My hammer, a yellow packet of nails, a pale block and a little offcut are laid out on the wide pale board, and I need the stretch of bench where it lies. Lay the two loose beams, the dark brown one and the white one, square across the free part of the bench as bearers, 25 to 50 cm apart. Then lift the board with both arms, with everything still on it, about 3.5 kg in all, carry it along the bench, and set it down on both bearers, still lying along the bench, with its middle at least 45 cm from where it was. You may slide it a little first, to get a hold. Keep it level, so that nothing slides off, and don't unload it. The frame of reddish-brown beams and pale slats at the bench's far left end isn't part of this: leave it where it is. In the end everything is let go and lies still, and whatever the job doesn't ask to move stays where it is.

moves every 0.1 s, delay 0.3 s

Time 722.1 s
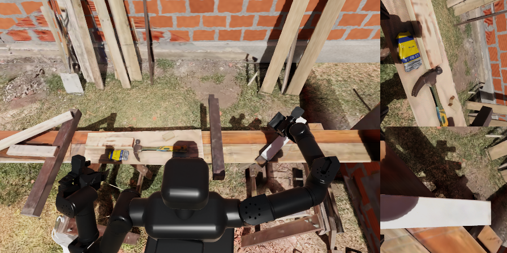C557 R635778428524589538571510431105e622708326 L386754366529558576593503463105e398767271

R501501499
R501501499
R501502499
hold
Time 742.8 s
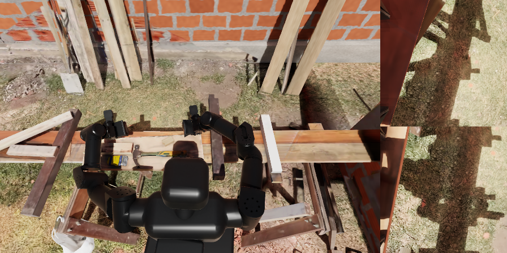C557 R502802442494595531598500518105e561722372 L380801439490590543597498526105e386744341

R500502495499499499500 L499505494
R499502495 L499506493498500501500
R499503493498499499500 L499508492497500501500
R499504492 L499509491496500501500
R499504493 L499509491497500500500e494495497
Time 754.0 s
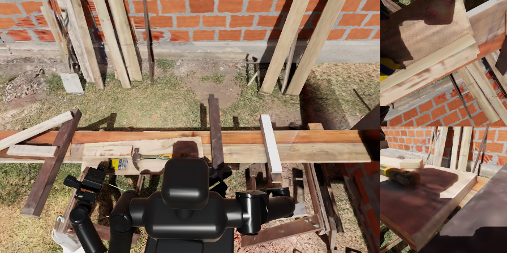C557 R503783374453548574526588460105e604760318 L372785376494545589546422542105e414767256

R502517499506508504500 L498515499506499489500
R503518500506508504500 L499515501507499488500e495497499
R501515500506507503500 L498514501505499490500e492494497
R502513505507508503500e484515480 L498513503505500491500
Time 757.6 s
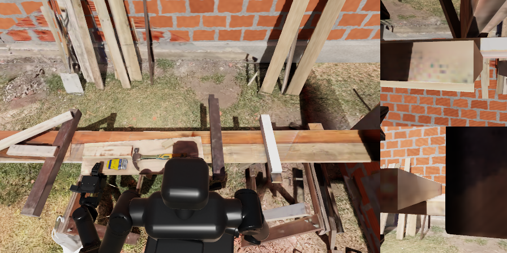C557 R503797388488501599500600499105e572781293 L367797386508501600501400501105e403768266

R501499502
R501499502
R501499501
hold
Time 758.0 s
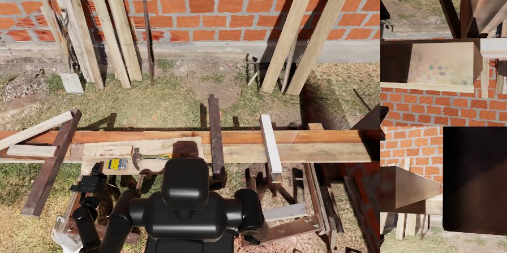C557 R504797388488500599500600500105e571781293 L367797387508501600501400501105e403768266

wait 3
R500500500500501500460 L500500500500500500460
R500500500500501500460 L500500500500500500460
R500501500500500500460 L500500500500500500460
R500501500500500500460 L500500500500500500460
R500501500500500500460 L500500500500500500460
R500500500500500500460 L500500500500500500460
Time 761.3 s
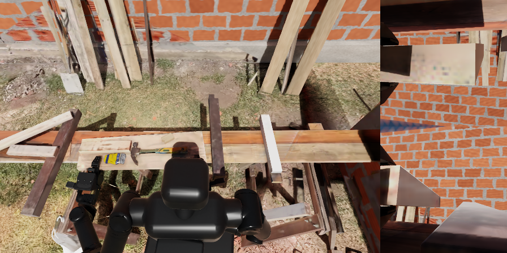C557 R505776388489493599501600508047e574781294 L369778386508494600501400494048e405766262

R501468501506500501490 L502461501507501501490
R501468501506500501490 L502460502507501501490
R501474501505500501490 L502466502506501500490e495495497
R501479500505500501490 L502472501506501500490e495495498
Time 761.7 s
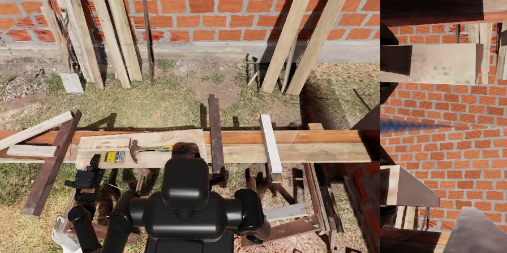C557 R506770388489492599501600508047e574781294 L370772386508494600501400494048e405766260

R501483500505500501490 L501477501506501500490
R501484500506500501490 L502478501506501500490
R501483500506500501490 L502478502507501500490
R501483500506500501490 L502478501507501500490
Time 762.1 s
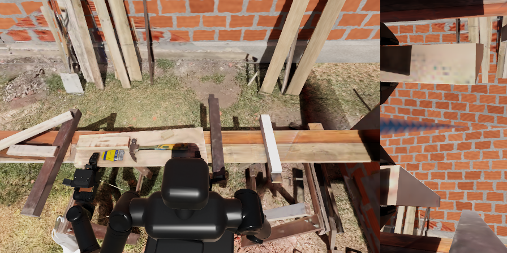C557 R506767388488492599501600508047e574781294 L370769386508494600501400494048e404764259

R500487500504500501490 L501482501505501500490
R500492500 L501484501504500500490
R500495500 L501488501503500500490
L501493501
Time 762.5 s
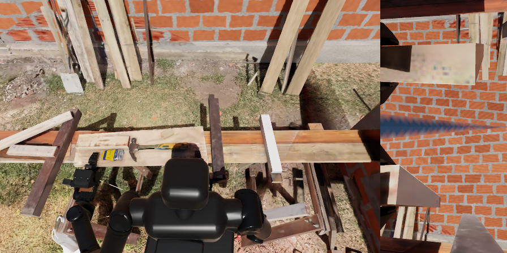C557 R506765388488489599501599511047e575781295 L370767386508491599501400491048e404764259

L500497500
L500497500
L500497500
L500497500
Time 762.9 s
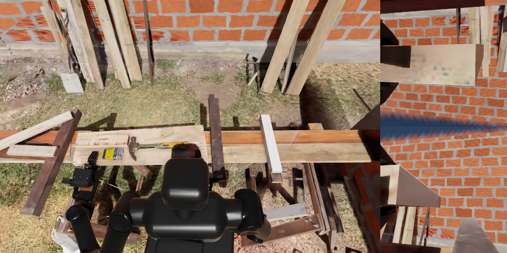C557 R506763388488487599500599513047e575781295 L370764387508489599501401489048e404764259

L500498500
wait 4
R506500502 L506499502
R511499503 L512498503
R516496504 L516499504
R516496504 L517501504
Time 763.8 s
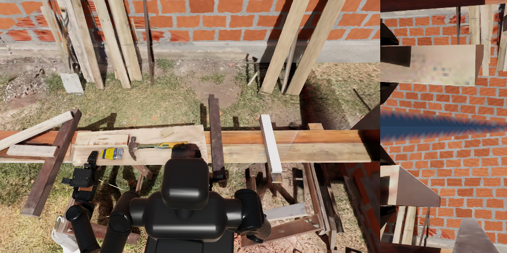C557 R506763388488487598500599513047e575780295 L370763387508488599501401488048e405765259

R517497504 L517501504
R517496504 L517501504e503498495
R517496504 L517501505e501497495
R515497504 L516502504
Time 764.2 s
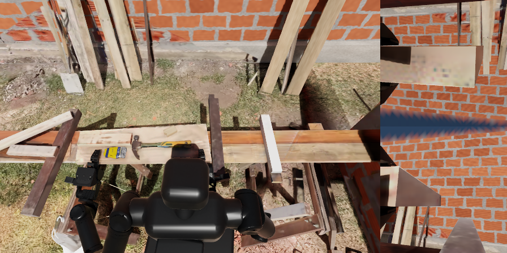C557 R511762389488487598500599513046e580779296 L375761388508487599500401487048e407766259

R516498503 L516503503
R516499503 L517505502
R517499503 L517505503e502496494
R517499503 L518505503e499494493
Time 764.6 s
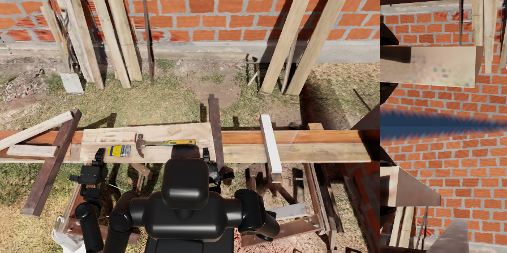C557 R518761391488487598500599513046e587776297 L382760389508487599500401487048e409765257

R517499503 L518505502
R517499503 L517505502
R517499502 L518504502
R517499502 L517505503e498495495
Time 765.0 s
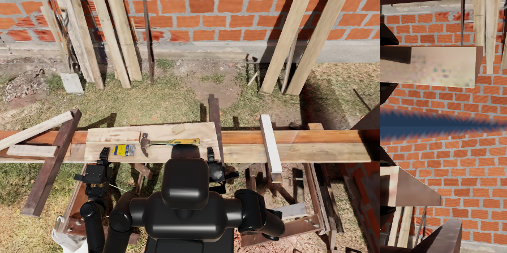C557 R524761392488487598500599513046e592772297 L387760390508487599500401487048e410765256

R517499502 L517505503e495493495
R517500502 L518505502
R518500502 L518506502
R518499502 L518505502
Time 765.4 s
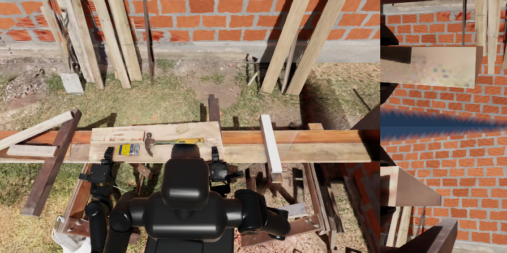C557 R529761392488487598500599513046e597769297 L392760391508487599500401487048e411765255

R518499502 L518505502e496495496
R518499502 L518504503e493494496
R517499502e511490494 L518505502
R517500502e510490494 L517506501
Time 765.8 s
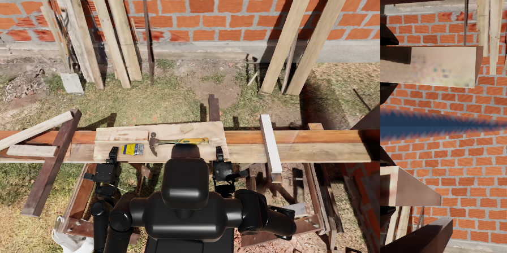C557 R535761393488488598500599513046e603764297 L398761392508487599500401487048e412764254

R517499501 L517504501
R518498502 L518504502e496497499
R518498502 L518503503e493496499
R517498502500502500490 L518504502499501502490
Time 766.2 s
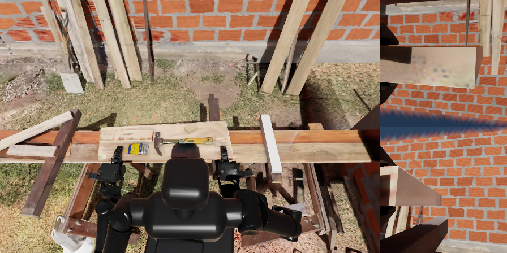C557 R540762394488488598500599512046e607760295 L404761393508487599499401487048e412763253

R517498502 L517504501
R518499502 L518503502
R519497503 L519502502
R518497503 L519502502e497499501
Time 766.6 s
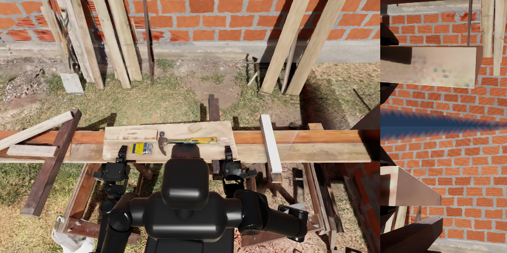C557 R546762394488488599500599512046e612754294 L410761394508488599499401488048e411763253

R518497503 L519502502e494498501
R518497502 L519503502
R518497502 L519503501
R518497503 L518502502
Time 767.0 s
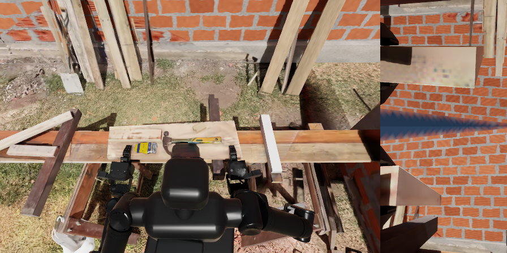C557 R552762395489488599499599512046e616749294 L416762395508488599499401488048e412764253

R518496503 L518501502e499502503
R518496503 L518501502e497501504
R518497503 L518501502
R517496503 L517501502
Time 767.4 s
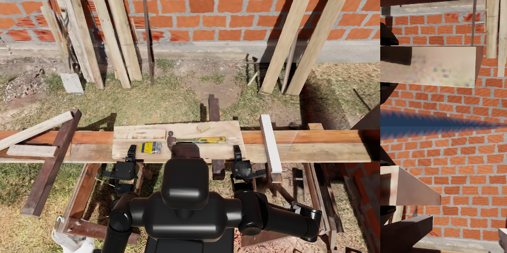C557 R558763395489489599499599511046e619742294 L422762396509488599499401488048e412765254

R517496503 L517501502
R517497503 L517500502e500503504
R517497503 L517500502e498503505
R517497504 L517501502
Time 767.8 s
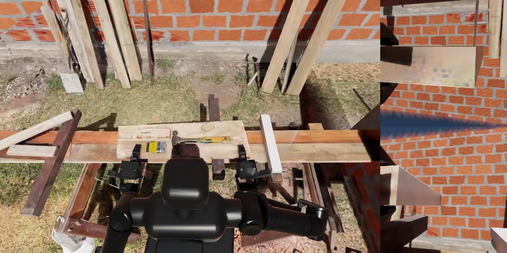C557 R564763396489489599499599511046e623735294 L428763396509488599499401488048e412766255

R517497504 L517501502
R517497504 L517501502
R516497504 L517501502e501505506
R516497504 L516501502e499504507
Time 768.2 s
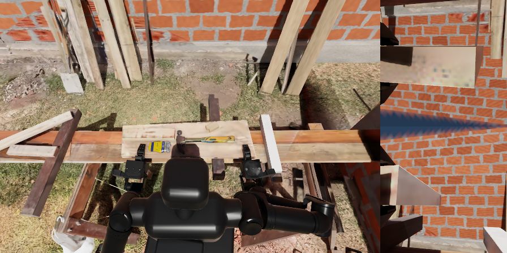C557 R570763397490489599499599511046e625726297 L434763397509488599499401488047e413767257

R516498504 L516501502
R516497505e500477515 L516501502
R516497505 L516502502
R517497505 L517502502500500502490e502505507
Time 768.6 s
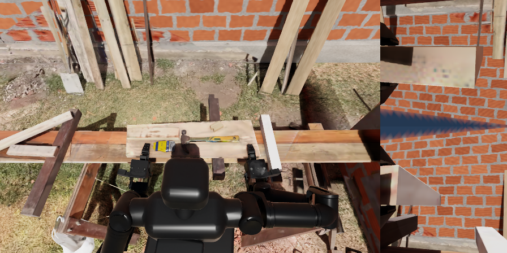C557 R576763397490488599499599512046e627716302 L440763398510488599499401488047e414769259

R517496505 L517501502e499505508
R518496505 L518500502
R519496505 L519500502
R518496505 L518501502
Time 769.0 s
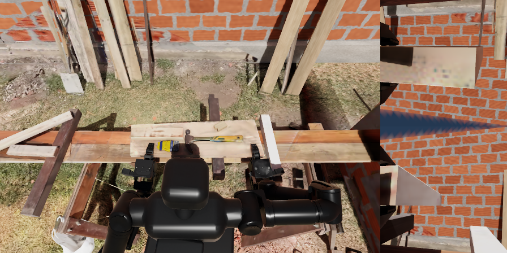C557 R582764398489489599499599511045e627709305 L445764399509488599499401489047e416771261

R518496504 L518501501e502505508
R518496504 L518500501e499505510
R519496504502502499490 L519500501
R519496504 L519500502
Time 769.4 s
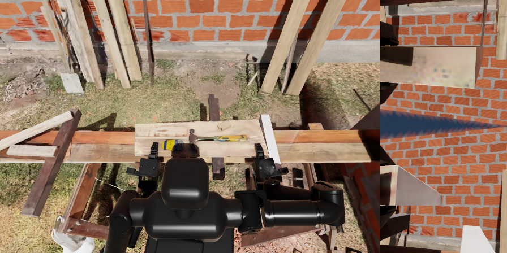C557 R587764399489489599499599511045e627707303 L451764400510488599499401488047e418774264

R520496505 L520500501
R520495505 L520500501e503505510
R520495505 L520500501e500505511
R520495504 L520500501
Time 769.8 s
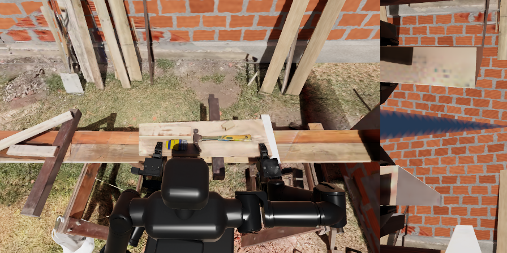C557 R593764399490488599499599512045e627705301 L457764401509488599499401488047e419776267

R520495504 L520500501
R520495504 L520500500
R520495505 L520500500e503505511
R520495505 L520500501e500505513
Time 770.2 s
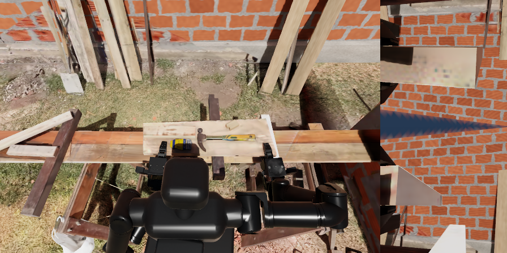C557 R599764400490488599499599512045e627703300 L463764402509488599499401488047e421778271

R520494504 L520499501
R520494504 L520499500
R520495505 L520499500
R520495505 L519500500501501503490e502504513
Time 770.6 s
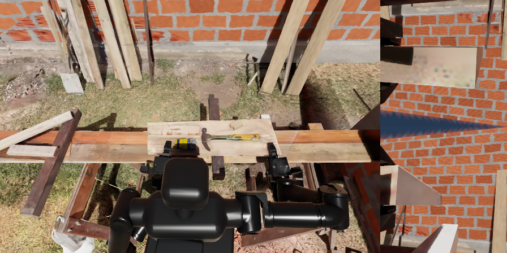C557 R605765401490488599499599512046e627702299 L469765403510489599498401489047e423780275

R520494504 L520499500e500504515
R521494504e500500493 L521499500
R522494504e500501493 L521498500
R521494505 L521498500
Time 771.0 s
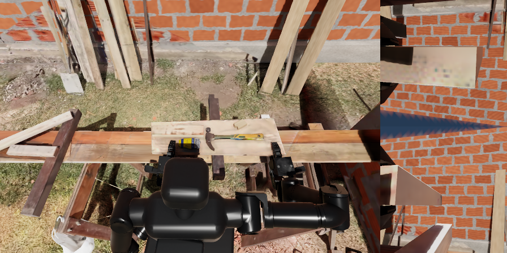C557 R611765401490488599499599512046e627702298 L475765404510489599499401489047e426781278

R521493506 L521497500e505504516
R521494505 L521498499e502504518
R521494505 L521497499
R521494505 L521497499
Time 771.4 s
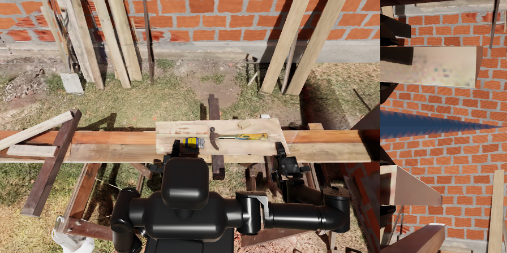C557 R616765402490488599499599512046e627702297 L480766405511489599499401489047e428783281

R521494505 L521496499
R521493505 L521496499e506503516
R521493505e500504495 L521496499e504503520
R521493505e500505495 L522496499
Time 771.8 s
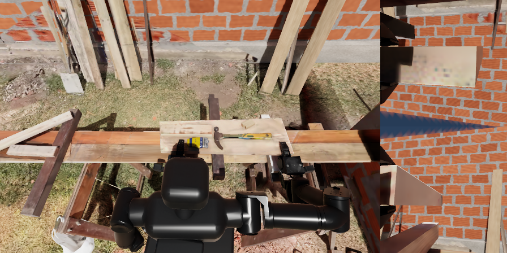C557 R622766402490489599499599511046e627703297 L486766406511489599499401489047e430784286

R522493505 L522496498
R521493505502502500490 L521494498
R521495504 L520495497502500503490e506501516
R521498503 L521496497501500503490e504501519
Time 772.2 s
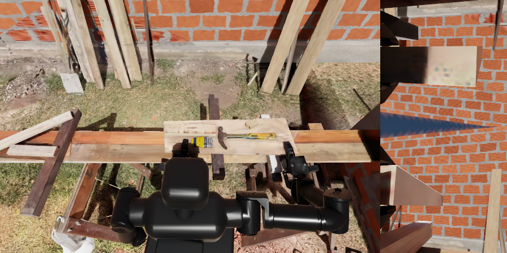C557 R628766403489489599500599511046e627705296 L492767407511489599499401489047e432785292

R522499503502503501490 L522495497502501503490
R522499503502503501490 L521495496502501503490
R522499503502502501490 L521494495503501503490
R523498502502502501490 L523493495503501503490e509500515
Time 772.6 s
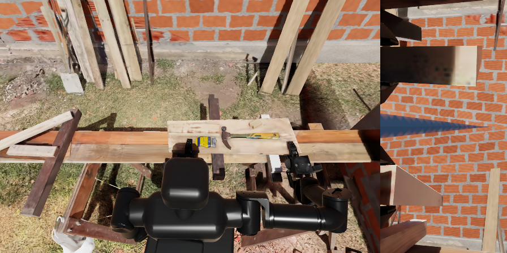C557 R634768404489489599499599511046e627707298 L498768408510490599500400490047e435785297

R523499502502503501490 L523493495503500503490e508500519
R522499502502503501490 L522492496503500503490
R521500501501503501490 L521493495503501503490
R521500501502503501490 L521493494503501503490
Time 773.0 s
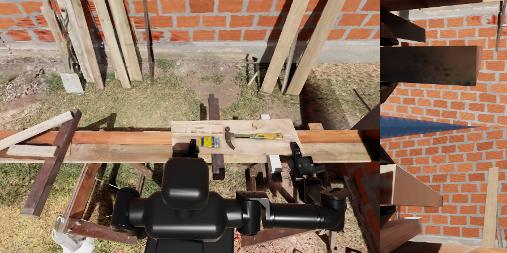C557 R638770404489488599498599511047e627710299 L502769408511491599501400490047e438785300

R522501501502503501490 L521492494503501503490e510499514
R522501502502503501490 L521492494503501503490e509498517
R519501501502503501490 L519494494504501503490
R517502501502503501490 L516497494504501503490
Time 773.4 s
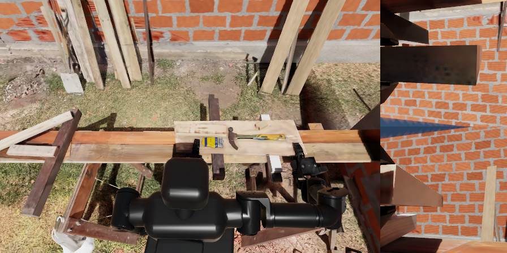C557 R643773405489489599497599511047e627713301 L507770409510491599503400491047e441785303

R515502501502503501490 L514498494503501502490
R513500501502503501490 L513496494503501502490e504498511
R512499501502503500490 L511495493503501501490e502498513
R511499501502503500490 L510495493503501502490
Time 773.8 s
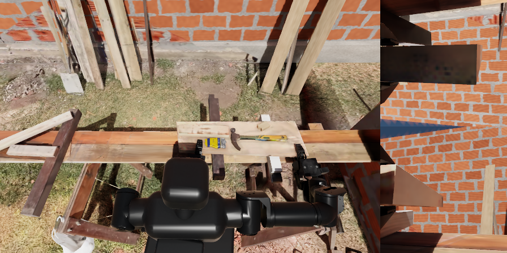C557 R646777405489489599495599511047e627717304 L510773409511492599505400491047e442785307

R510499501 L510497493503501502490
R510499500501503500490 L510497493502501502490
R510500500 L510499493
R510501500499503500490 L510500493e502499508
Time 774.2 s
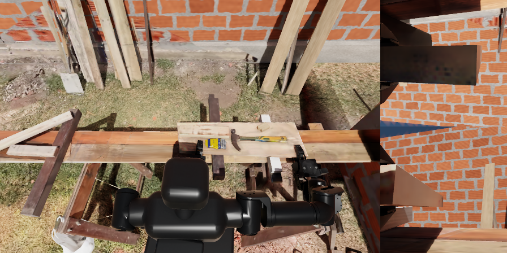C557 R647780405489489599495599511047e626720305 L511775409511492599505400492047e442784310

R510501500 L509502493e501498510
R510501500 L510503493
R510501499 L510504493500501502490
R510501499 L509504493
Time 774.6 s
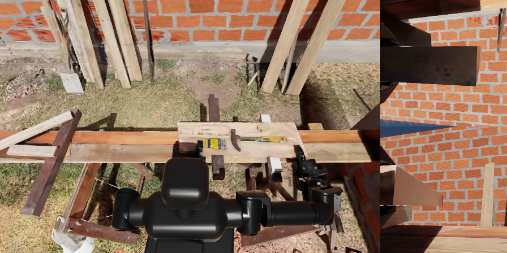C557 R647781405489489599495599510046e626721306 L511775409510491599504401491046e442784312

R510502499 L509505493
R510502499 L509505493
R510503499497502500490 L509506493497501502490e502499504
R510503499496502500490 L509507493496501502490e502499504
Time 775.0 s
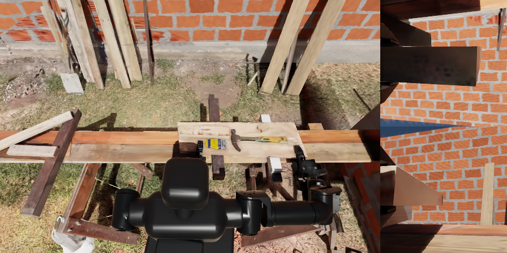C557 R647782405489489599495599511045e626722306 L511775409510490599504401490046e442784313

R510502499496503499490 L509506493496502502490
R510501499496503499490 L509506493496502502490
R510501499497503499490 L509506493497501502490
R510501499497503500490 L508506493497501503490
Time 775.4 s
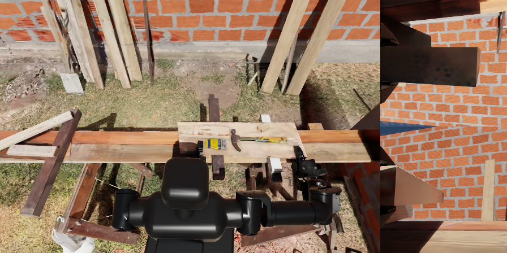C557 R647783405489491599494600508045e626722306 L511776409510493599504400493046e442784315

R510502499496503500490 L508507493496501503490
R510502500496502499490 L508507493496501502490
R510501500497502499490 L508508493496501502490
R510501500497503499490 L508508493496501502490
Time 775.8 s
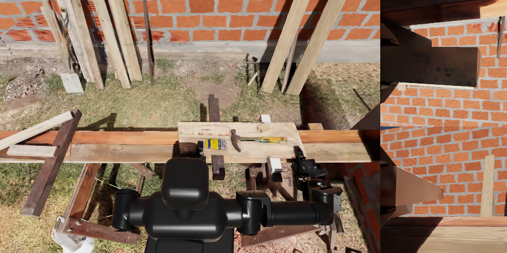C557 R647784405489495599495600504044e626721306 L511777409510497599504400496046e442783315

R510500499498503499490 L508507493497501502490
R510499499499503500490 L508506494498501502490
R510499499 L508506494499501502490
R510499499 L508506494499501502490
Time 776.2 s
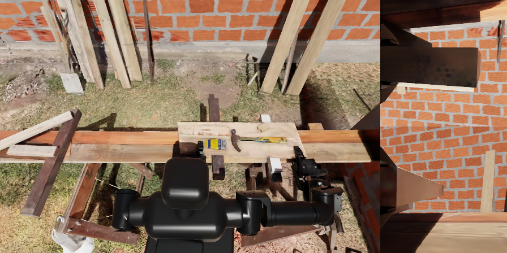C557 R647785405489498599495600501044e626720305 L511777409510500600504400499045e442783315

R509499499 L508507493498501503490
R509499499 L507507493498501503490
R508499499 L507506493499501502490
R506499499 L506506494
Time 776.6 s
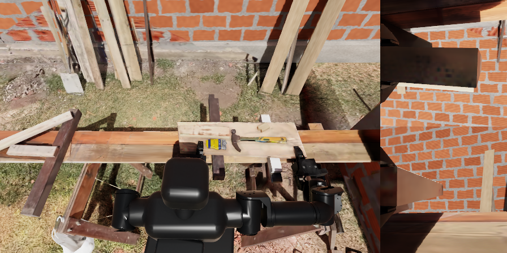C557 R647785405489499599494600501044e626720305 L511777409510500600504400499045e442783315

R504499499 L504505496
L502505497
L501505497
L501504498
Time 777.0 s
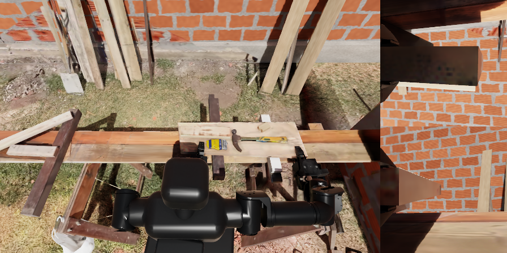C557 R649785405491499600495600500041e626720305 L513778408510500599505400499044e443784315

L501504499
L500504499
L500503499
L500503499
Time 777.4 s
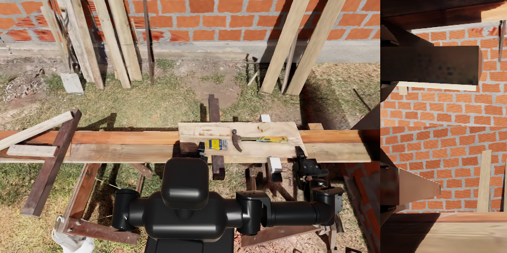C557 R649784405491499600495600501041e626720305 L513778407510500599505400499043e443784314

L500503499
L500503499
L500503499
L500503499
L500503499
L500503499
R500501500500500500531 L500503499499500501528
R500501500500500500531 L500503500499500501528
R499501500499499500527 L499502501499500500525
R495503501499499500510 L497498502501500500508
R495502501 L497497502
R496501501 L498499502
